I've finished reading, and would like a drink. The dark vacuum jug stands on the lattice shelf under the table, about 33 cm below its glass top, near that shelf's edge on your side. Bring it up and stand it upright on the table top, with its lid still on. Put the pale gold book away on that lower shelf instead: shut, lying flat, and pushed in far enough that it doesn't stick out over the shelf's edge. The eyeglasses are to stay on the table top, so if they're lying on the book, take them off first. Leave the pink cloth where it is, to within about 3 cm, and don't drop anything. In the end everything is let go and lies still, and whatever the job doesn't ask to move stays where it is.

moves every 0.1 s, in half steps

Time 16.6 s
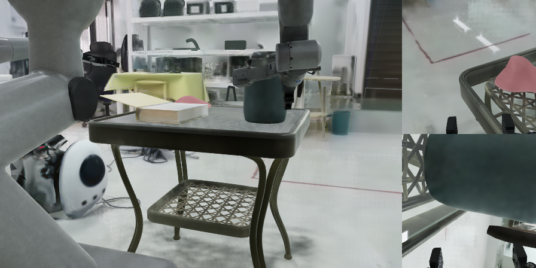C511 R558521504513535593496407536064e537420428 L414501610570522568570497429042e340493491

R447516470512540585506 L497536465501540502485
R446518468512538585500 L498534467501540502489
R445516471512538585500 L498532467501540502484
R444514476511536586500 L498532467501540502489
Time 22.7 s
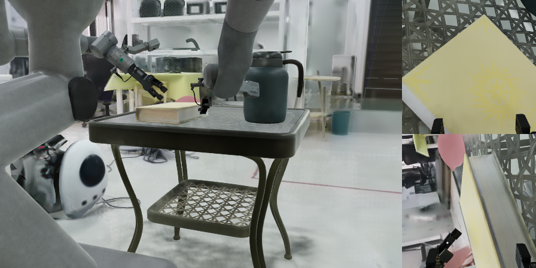C511 R498527532479526594506596474070e524454412 L466527566577564497530459414068e352484521

L461506524474480503500
L479504512488490502500
L493502504
hold
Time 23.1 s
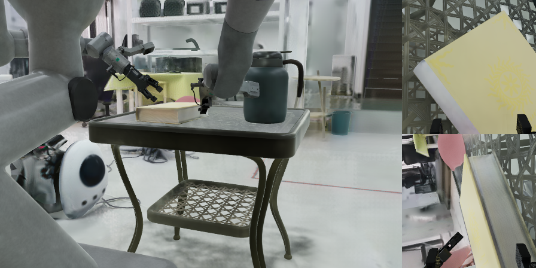C511 R498527532479526594506596474070e524454412 L461528569576565497538451421070e351485520

hold
R492504502 L504508495
R487508505 L508516493
R475516509 L511530491
R468520513 L515538490
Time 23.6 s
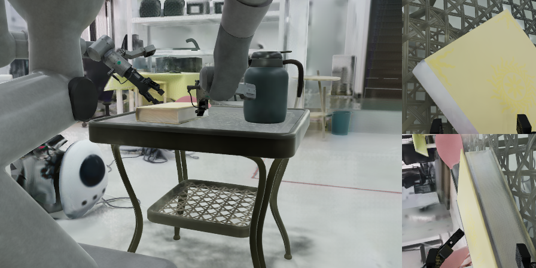C511 R495529533479526594506596474070e522457412 L463531568576565497538451422070e352485519

R467514514e472538495 L519532485
R469508515e474534494 L521522484
R469502506 L527514487
R465498499 L528510489e516494512
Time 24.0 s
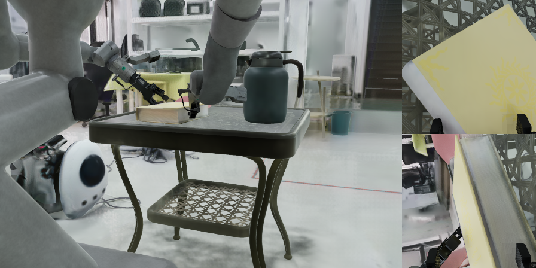C511 R489531535480526594506596474070e518463411 L467535566576565497538451422070e356486519

R457498487 L533502493500506500500e521488521
R452500479501500502500 L534500495500508500500
R447500474500502504500 L541500491499508498500
R448500476 L541498487499508498500
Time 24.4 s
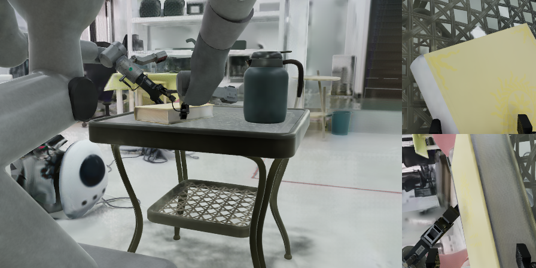C511 R482531531482526595506597475070e515464408 L473536567576565495536451420071e361484522

R447498479 L539498483498510501500
R450498484501500502500 L540498482498510501500
R450496489501502502500 L541498480499508498500
R450496493 L541498475499508498500
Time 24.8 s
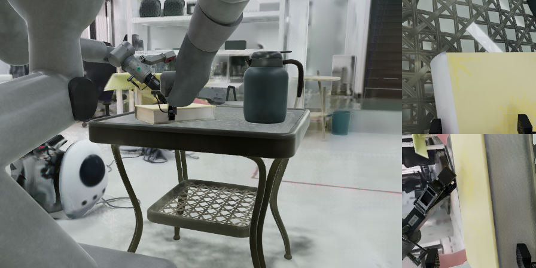C511 R473532528483526595505597475071e512466406 L480536565576565491532451419071e367483524

R452496497499502503500 L539498472499508498500
R456496499e469520490 L538498470499508498500
R457496501501502502500e469520490 L538498465497510499500e524490510
R463496504 L537498464498510501500e524488510
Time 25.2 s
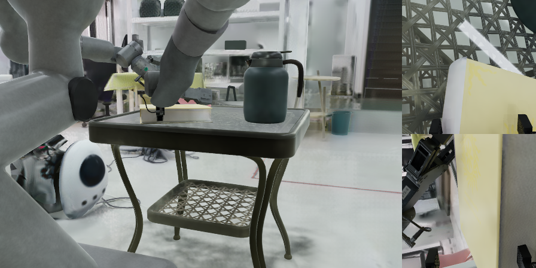C511 R465532527484527595505596474071e506469405 L487536560575565487528451418071e372481525

R464494506501504502500 L534500463501508502500
R465492508 L534498458500508500500
R466492509 L530500456497508499500
R470494512503502501500 L526500456497508499500
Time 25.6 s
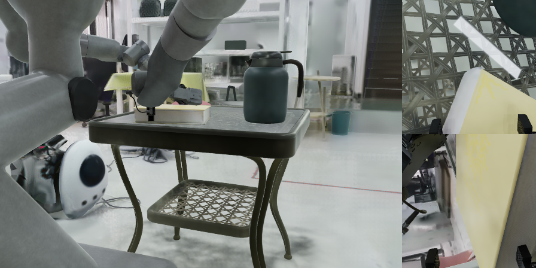C511 R460532528486527595504596473071e503472405 L493535555575565485525451416071e376481525

R481494499 L516500475498506501500
R493496483 L506500494
R501498477 L499498510e500482521
R502500478 L495496516e496482523
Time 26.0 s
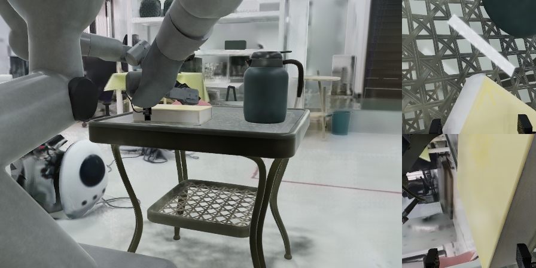C511 R458531525487525596504597475071e502472403 L495535552574564482523450416071e378479526

R502498487 L494500517
R500498496 L497502506
hold
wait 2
R517500498500508500500 L493500504
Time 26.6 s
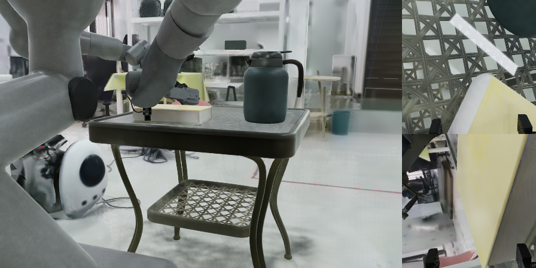C511 R458531524488526596503597475071e502471402 L494535554574565482523451416071e377478528

R533502493500514500500 L489500504
R552504487498520501500 L481498506502498499500
R570508482498526501500 L476498506
R557506491500520500500 L477504499498496501500
